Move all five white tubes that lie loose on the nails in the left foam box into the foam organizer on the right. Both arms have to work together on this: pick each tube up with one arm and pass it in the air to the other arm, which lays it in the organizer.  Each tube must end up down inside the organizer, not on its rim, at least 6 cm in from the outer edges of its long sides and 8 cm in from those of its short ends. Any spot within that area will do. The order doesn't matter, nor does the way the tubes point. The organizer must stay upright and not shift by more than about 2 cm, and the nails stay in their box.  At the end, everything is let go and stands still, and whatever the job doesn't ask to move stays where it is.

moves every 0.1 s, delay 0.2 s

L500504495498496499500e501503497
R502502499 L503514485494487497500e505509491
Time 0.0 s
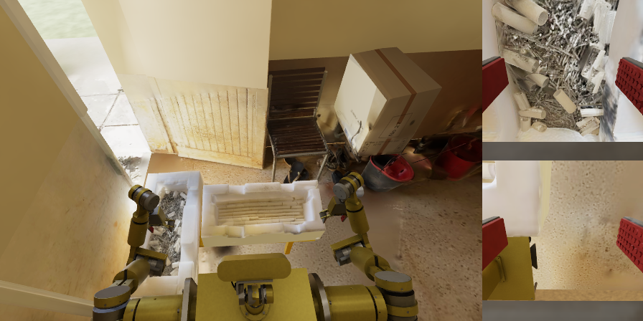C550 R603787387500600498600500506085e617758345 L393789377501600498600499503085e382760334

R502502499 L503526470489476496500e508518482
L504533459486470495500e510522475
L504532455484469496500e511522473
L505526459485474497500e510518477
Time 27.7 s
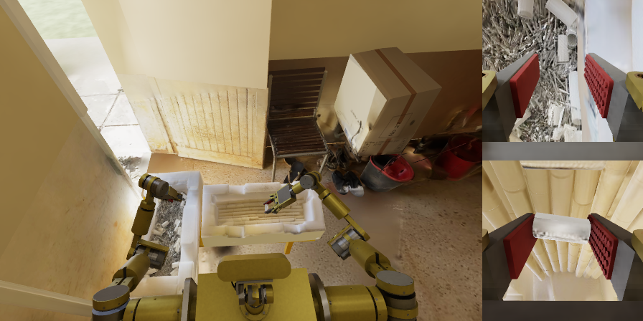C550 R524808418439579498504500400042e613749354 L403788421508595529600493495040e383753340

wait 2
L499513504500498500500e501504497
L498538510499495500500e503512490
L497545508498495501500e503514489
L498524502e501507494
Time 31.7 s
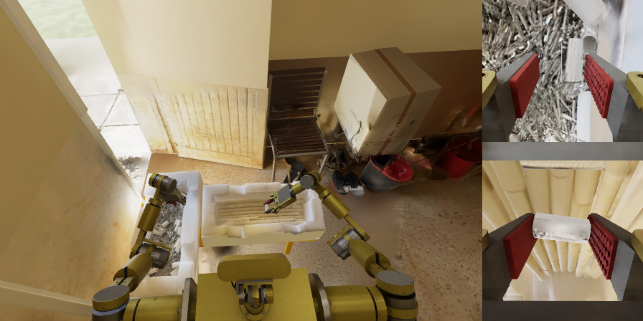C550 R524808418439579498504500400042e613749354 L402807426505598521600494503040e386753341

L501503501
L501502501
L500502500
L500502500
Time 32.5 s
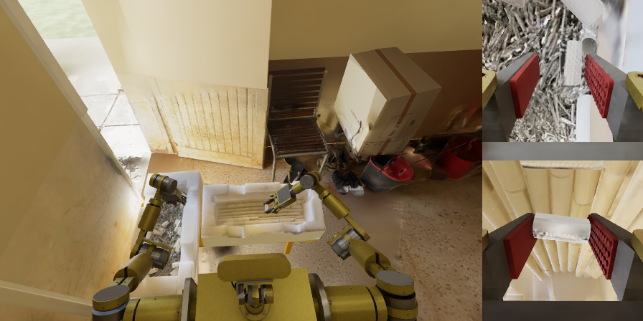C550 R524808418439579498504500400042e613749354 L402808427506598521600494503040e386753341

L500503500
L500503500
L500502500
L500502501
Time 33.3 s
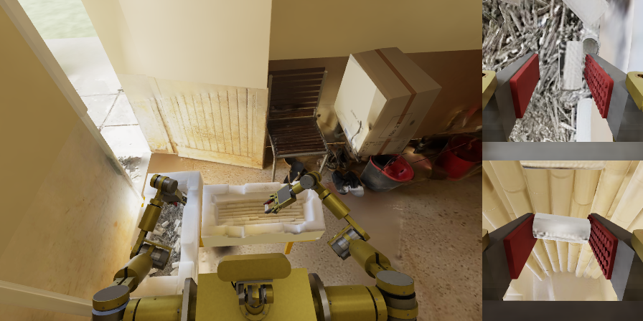C550 R524808418439579498504500400042e613749354 L403810427506598521600494502040e386754340

L500502500
L501503500
L501502500
L500502500
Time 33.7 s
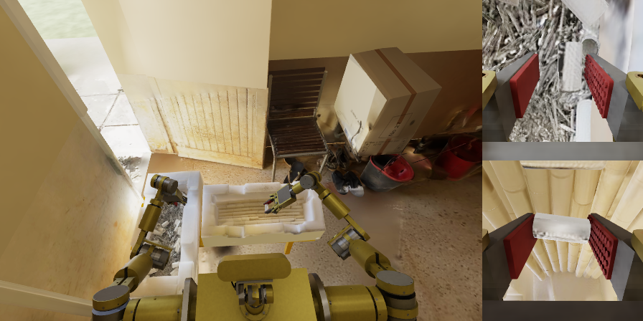C550 R524808418439579498504500400042e613749354 L403811427506598521600493502040e387754340

L500503500
L500500500
L500500500
L500500500
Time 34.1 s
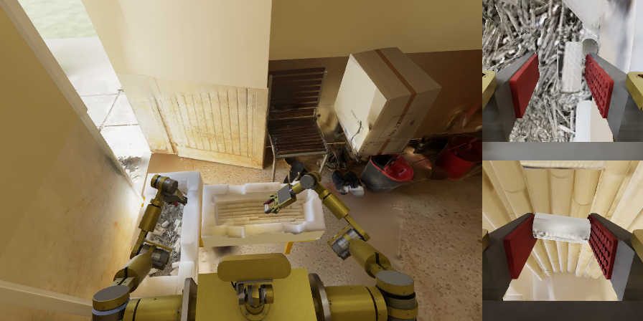C550 R524808418439579498504500400042e613749354 L403811427506598521600493503040e387754340

L500499499
L500499499
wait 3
R501504500 L500499499
R501508500500499499490
R500511500 L500499500500500500491
R500511500 L500499500500500500491
R500506499500500500515 L499499500500500500485
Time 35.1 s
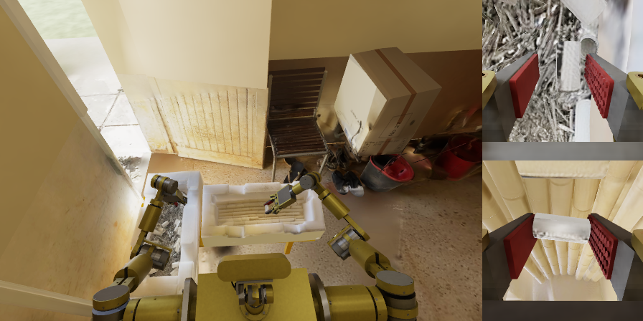C550 R524811418439580497504500400042e613749354 L403811427506598521600493502039e387754340

R500502499500500500515 L499499500500500500493
R500500500500500500513 L499499500500500500487
L499500499500500500492
L500500500500500500488
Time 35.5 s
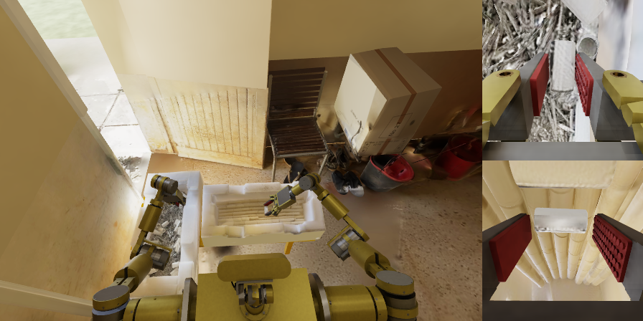C550 R524813418440580497504500400054e613750354 L403811427506598521600493502022e387754340

L500500500500500500489
L500499500500500500489
hold
hold
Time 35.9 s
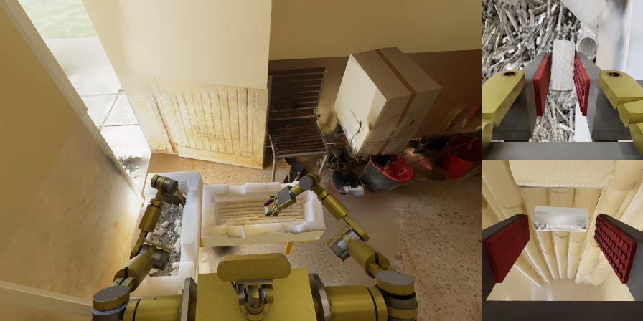C550 R524813418440580497504500400056e613749354 L403811427506598521600493502020e387754340

R504485500 L499487497
R509472500 L497473494
R491465498501500502500 L506460494500500496490
R471463494501500504500 L514453493499500492490
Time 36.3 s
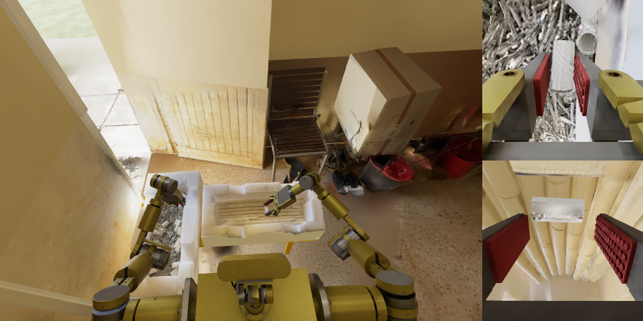C550 R524809417439579497505500400056e613749354 L403807426505598520600494502020e387753341

R463463491500499505527 L517450493498500486490
R463463491500500505527 L517450494497500482490
R462462492500500505521 L523453490496500481490
R462463491500499505505 L530456486496500482490
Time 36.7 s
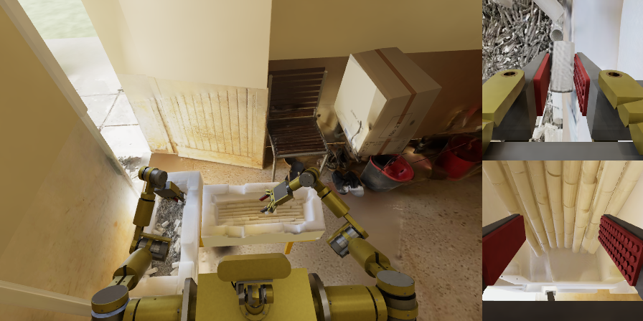C550 R514794415435576497504500400070e611747356 L408788422521596518598479502020e387747345

R462463491501499505500 L537462484496500481490
R462462491501500505500 L541465483496500481490
R462462491500500505500 L542467482498500487490
R463462491500499505500 L543467483499500493490
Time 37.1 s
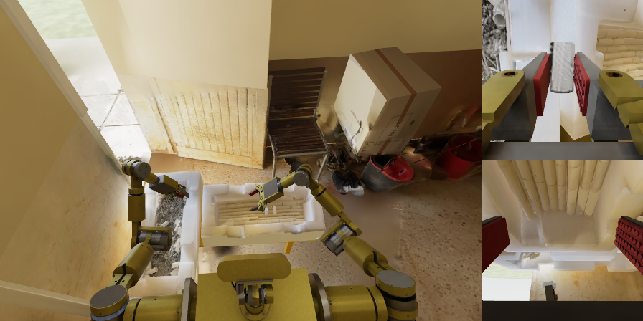C550 R497776410429570497504500400083e603744358 L424770416550586513586450505020e392742349

R469469493500499504500 L537473487500501497490
R475475494500500503500 L529478490
R487487497e499492504 L515488495e503497502
R496496499e505495503 L505496499e495499501
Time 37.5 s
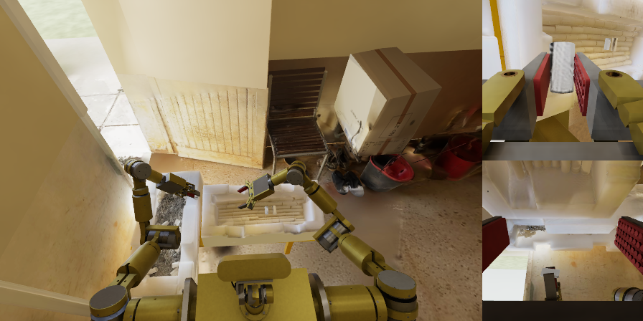C550 R485764406425567496505499400083e597740360 L438759411555582512583444505020e399741350

hold
hold
hold
L503499502e499499501
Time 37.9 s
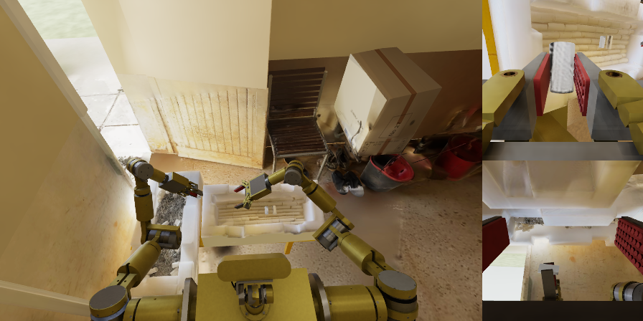C550 R482761405425566496505500400083e596738361 L441757410555583512583444504020e400740351

L511496506502499501490e496497502
L522492509503499501490e493496503
L532491509504500501490e490493505
L541492506504500501490e488492505
L547497499e487491506
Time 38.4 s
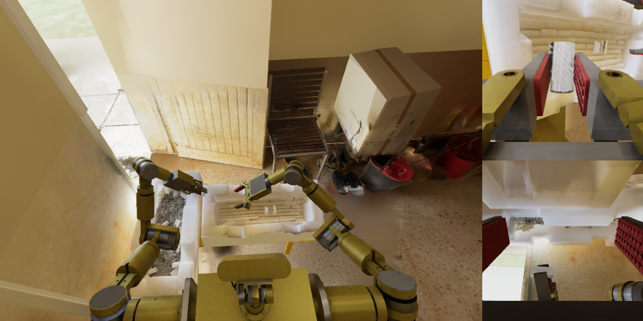C550 R482761405425566496505500400083e596738361 L450754414554582516583445504020e397738352

L550503491e488490506
L549509484499501500490e489490505
L545515479497502500500e490491504
L536518478496502500491e492492504
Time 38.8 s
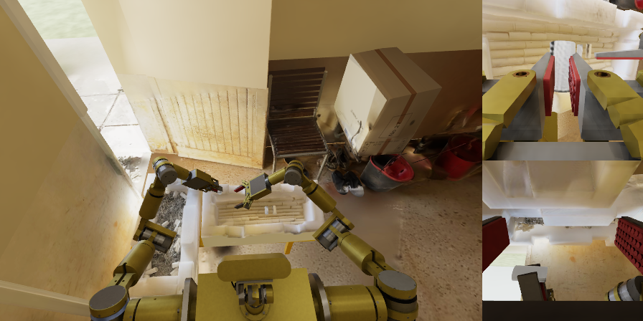C550 R482761405425566496505500400083e596738361 L469754414554582518583444503014e393735353

L526516480496501500489e494494503
L514511487498500501489e497496502
L505504495499500501489e499498501
hold
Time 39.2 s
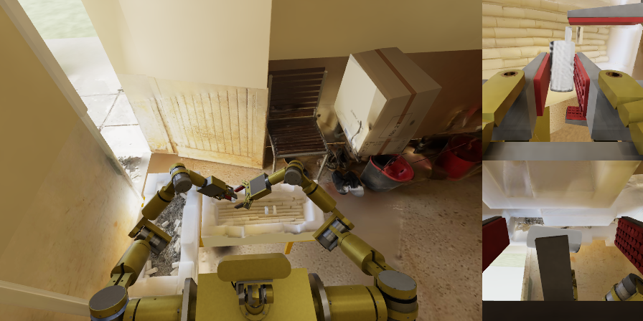C550 R482761405425566496505500400083e596738361 L483760406555582513583444504020e390733354

hold
hold
hold
R500500500501500500460
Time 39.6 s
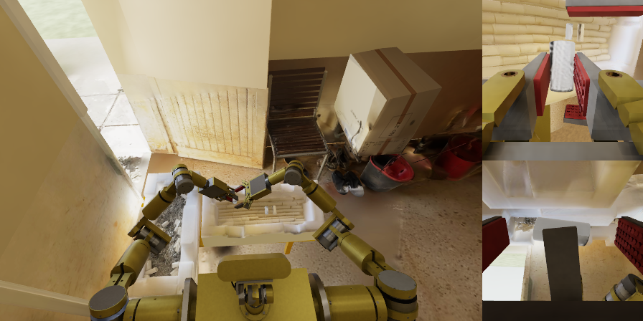C550 R482761405425566496505500400083e596738361 L484761405555583512583445504020e389732355

R500500500500500500460
R500500500500500500460
R500500500500500500475
R500500500500500500488
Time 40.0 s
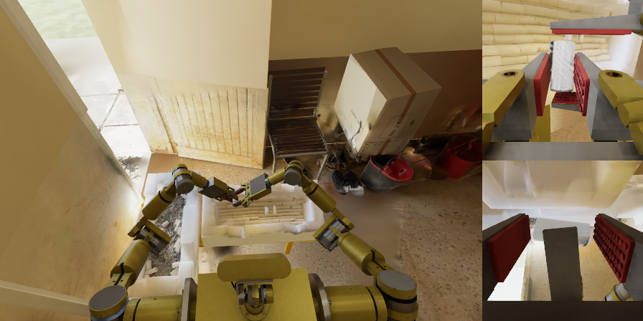C550 R482762405425566496505500400048e596738361 L484761405555583512583445504020e389732355

R500500500500500500488
R500500500500500500488
L500500500500500500526
L500500500500500500526
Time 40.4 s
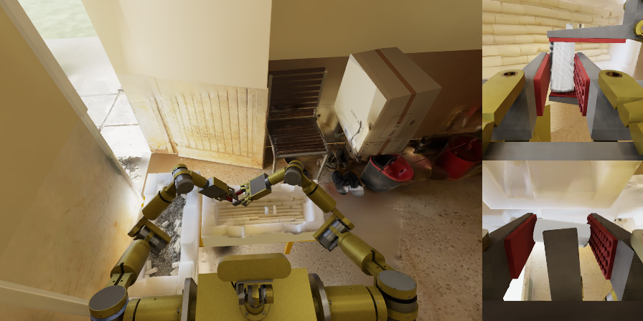C550 R482762405425566496505500400042e596738361 L484761405555583512583445504020e389732355

L500500500500500500522
L500500500500500500505
hold
hold
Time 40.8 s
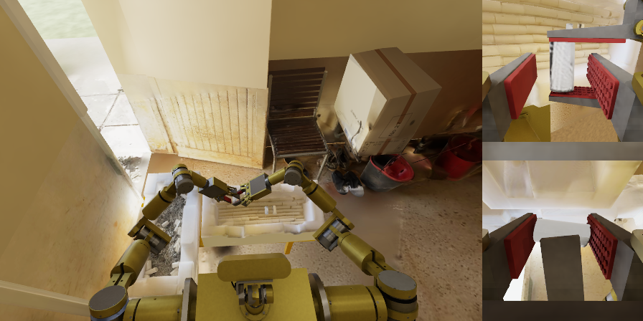C550 R482762405425566496505500400042e596738361 L484761405555583512583445504044e389732355

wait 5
R508514505500500499490e505503499
R528549515500500495490e516508496
R553586524500501490490e528512494
R572604523500501487490e534513491
R575597516499501487490e532511491
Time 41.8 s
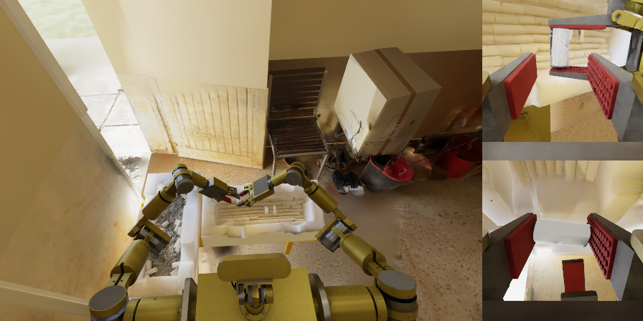C550 R493780412429571497505501400042e602741360 L484761405555583512583445504044e389732355

R554565508499501492490e521506494
R523526502499500497490e509503497
R505505500
hold
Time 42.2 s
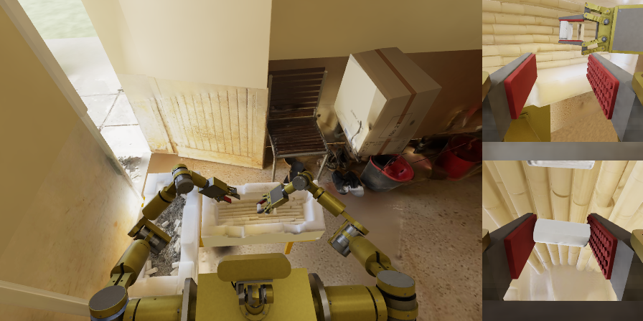C550 R515808418439579498504500400042e612744358 L484761405555583512583445504044e389732355

hold
hold
L493503509499496501500e499500500
L474512532496485503500e497498500
L449523556492472507500e495496501
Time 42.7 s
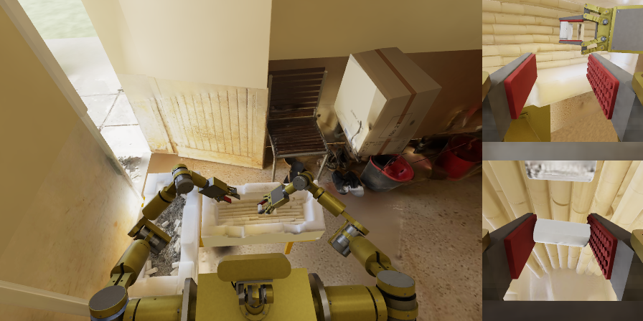C550 R515809417439579497504500400042e612744357 L483761406555583512583445505044e389732355

L422533568489462510500e494494501
L402538567487456511500e492493501
L389541555486453511500e491493501
L388539537487455511500e492493501
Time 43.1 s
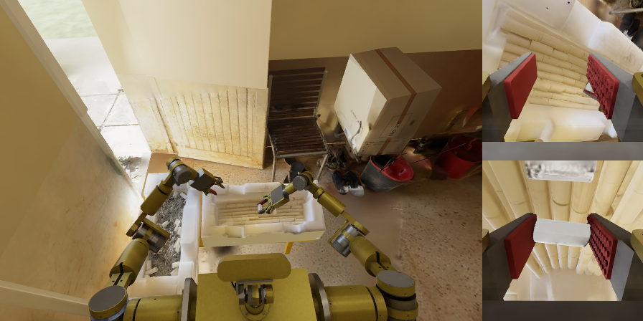C550 R515809417439579497504500400042e612744357 L457772428538590521575457550044e387730355

L398534519488461510500e493494500
L420526506491470508500e495495500
L452515500495482505500e496497500
L482506499498493502500e499498500
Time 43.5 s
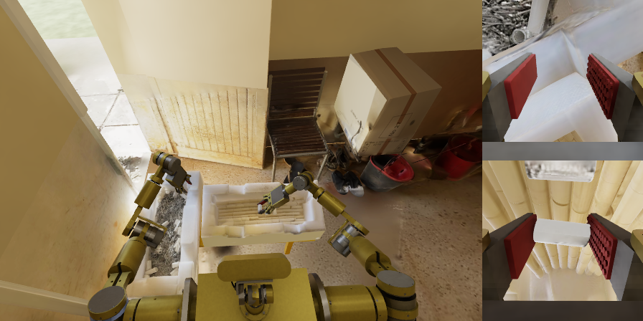C550 R515809417439579497504500400042e612744357 L413787439510598518535479591044e385727355

L497501500
hold
hold
hold
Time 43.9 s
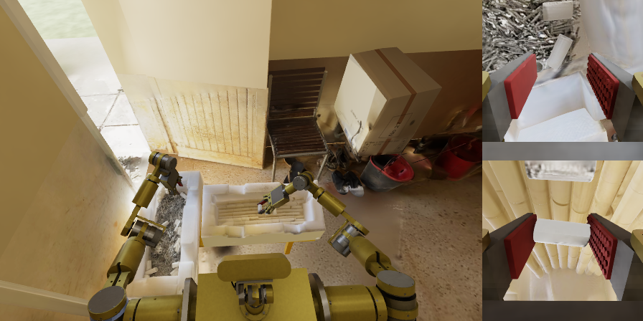C550 R515809417439579497504500400042e612744357 L404790439505599516525483595044e383727355

L501514503e501502500
L501540506499502500500e503506499
L500545505e504507498
L499524501e503504499
L499505499
hold
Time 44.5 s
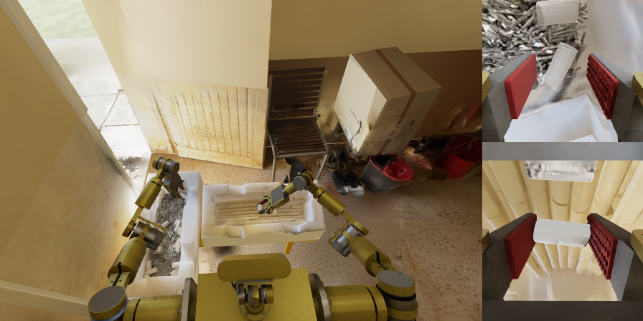C550 R515809417439579497504500400042e612744357 L403803441505599515526484595044e384729355

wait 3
R500502500 L502504500
R500503500500501500490 L504508501500501500500
R500504500 L503510501500502500500
R500505500 L501510501
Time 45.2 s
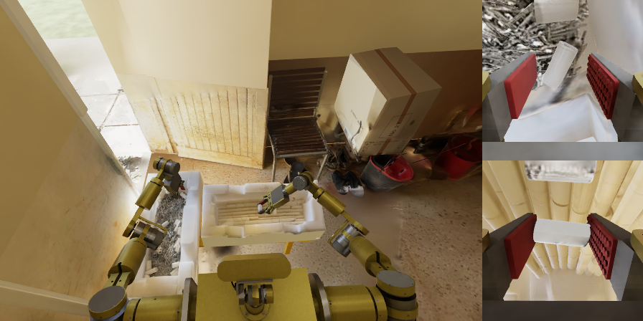C550 R515809417439579497504500400042e612744357 L404804441505599515526484595044e385729355

R500505500 L500510501
R500505500 L501510501
R500505500 L501508501
R500505500 L501506501
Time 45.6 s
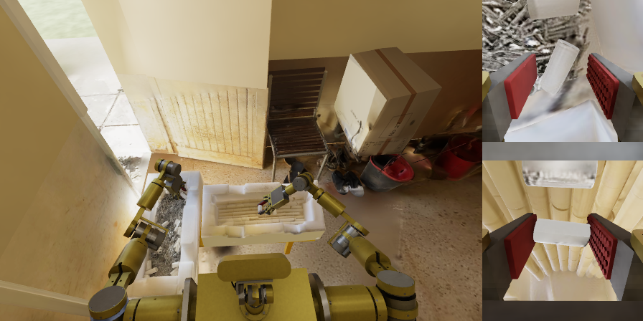C550 R515810417439579498503500400042e612745357 L405808442506599515527484595044e386730355

R500505500 L499503498499501500490
R500504500 L498501496498501500490
R500502500500500500515 L498501496498500501483
R500501500500500500515 L499500496499500501492
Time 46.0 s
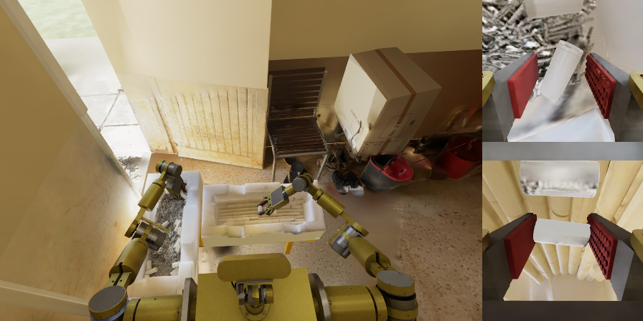C550 R515812417439579498504500400042e611746357 L405810442506599514528485595037e387730355

R500500500500500500513 L500500497499500500485
L499501498499499500491
L499500499500500500488
L500500499500500500494
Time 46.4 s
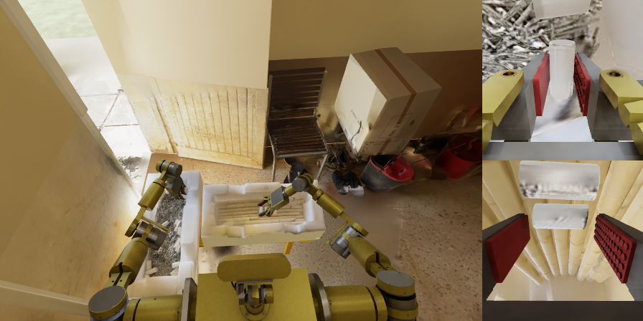C550 R515813417439579498504500400055e611746357 L404810440505599512528487595017e387729355

hold
hold
hold
hold
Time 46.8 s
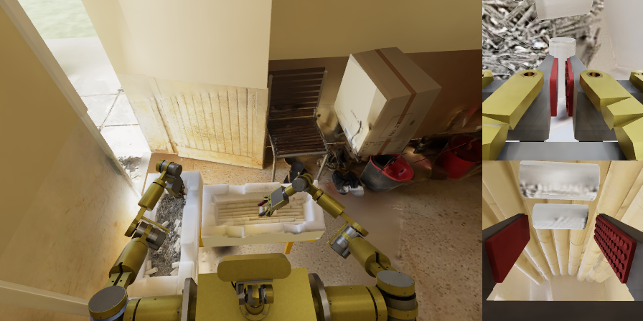C550 R515813417439579498504500400055e612745357 L404810440505599513528486595005e387729355

R505486500 L500486499
R509472500 L498472497
R491461497501500502500 L499458499502504499500
R471456492501500505500 L500451501502508498500
R464454490500499506527 L506449497503513496492
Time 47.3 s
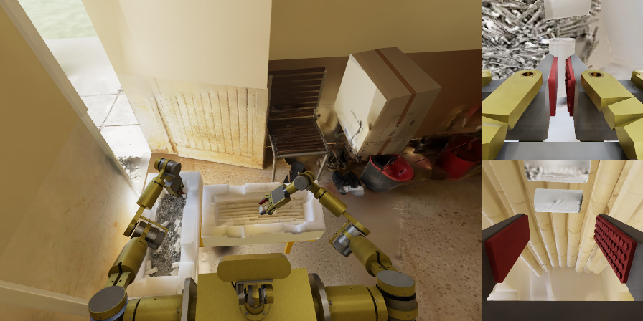C550 R516805417438579498503500400055e613744357 L404803439505599512529487595012e385728355

R464455490500500506527 L512449492505516494490
R463455490501500506521 L519455486505517494490
R464455489501499506505 L525459481505517494490
R463454490500499506500 L531463477505518494490
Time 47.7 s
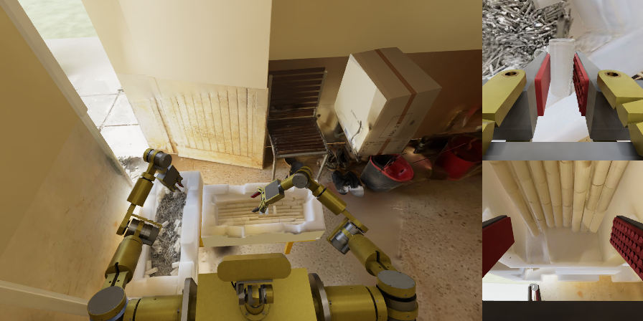C550 R502786413432573498503500400080e610741359 L408782436514598515546480586019e380724355

R463454490500500505500 L535467474504518494490e505508498
R469462491500500504500 L530474478504514495490e509507500
R476470493501499504500 L526479483503511496490
R488484496 L513490491501506498490
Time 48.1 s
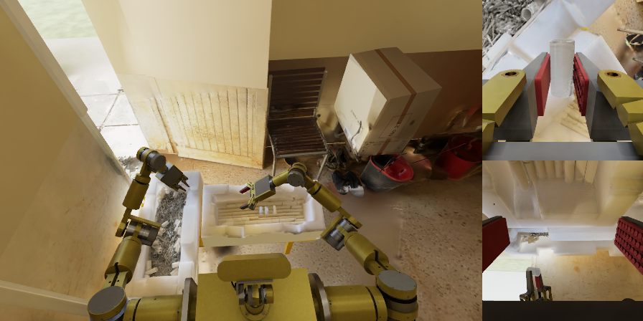C550 R487767408426567498503500400082e603737362 L421767427526595517564470570019e379726354

R496495498 L504497499
hold
hold
hold
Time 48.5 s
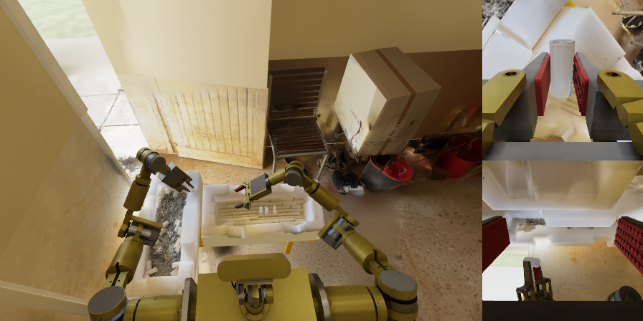C550 R483762406425566497504500400082e600736363 L426763424530594516569467565019e381727354

hold
L517499498502506499490e502500501
L562498491506521495490e509499503
L607497475510536490490e516498505
L625496456510541487490e520498505
L611496446507537487490e520497505
L571498457504524492490e514498503
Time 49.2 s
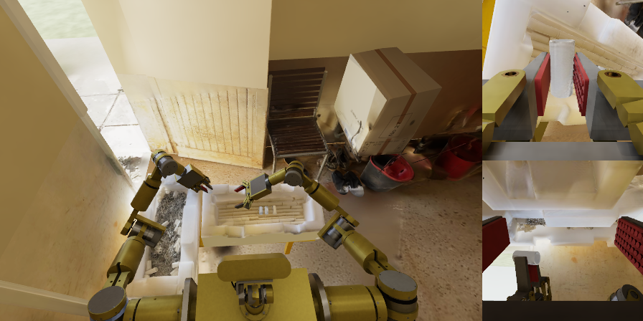C550 R483762406425566497504500400082e600736363 L458761419545588512583454531019e384726356

L527500481501509497490e505500501
L505500496
hold
hold
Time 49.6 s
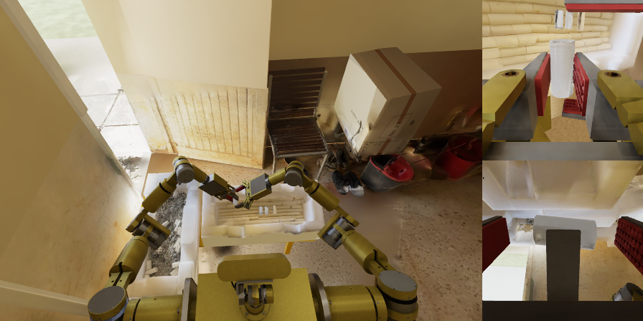C550 R483762406425566497504500400082e600736363 L484761405556583501583444504019e390725357

hold
R500500500500500500460
R500500500500500500460
R500500500500500500460
R500500500500500500479
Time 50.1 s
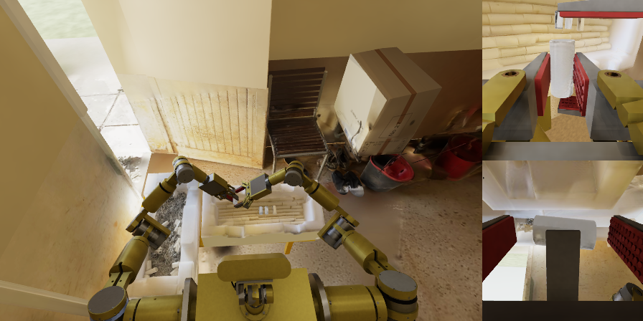C550 R483762406425566497504500400064e600736363 L484761405556583501583444504019e390725357

R500500500500500500488
R500500500500500500488
R500500500500500500488
L500500500500500500523
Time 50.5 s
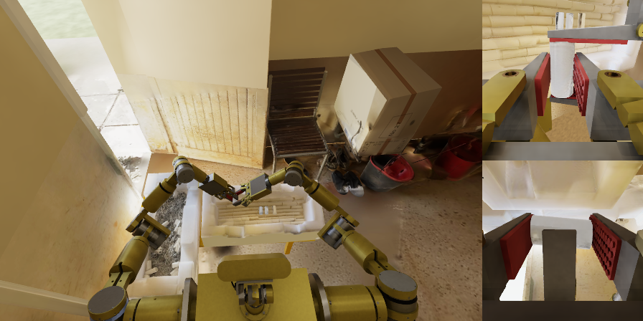C550 R483762406425566497504500400045e600736363 L484761406555583502583444504019e390725357

L500500500500500500523
L500500500500500500520
L500500500500500500505
hold
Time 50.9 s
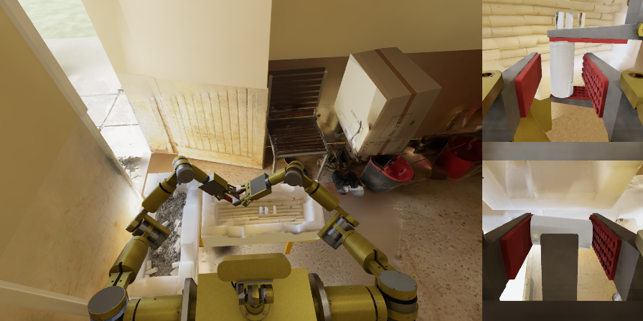C550 R483762406425566497504500400045e600736363 L484761406556583502583444504038e389725357

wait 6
L493490500
L486480500
L490486501
L498495501
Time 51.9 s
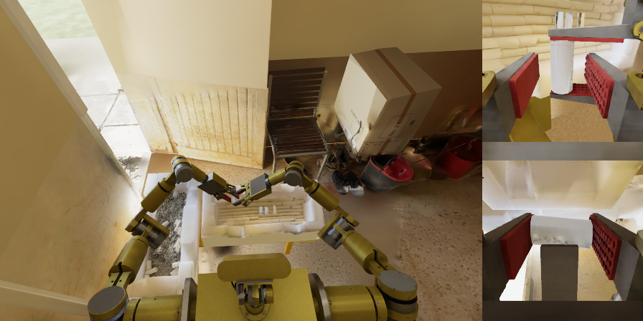C550 R483762406425566497504500400045e600736363 L482758406556583502583444504040e389724357

hold
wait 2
R505514505500500499490e502502499
R519547515500500495490e507505498
R537583523499500490490e511507496
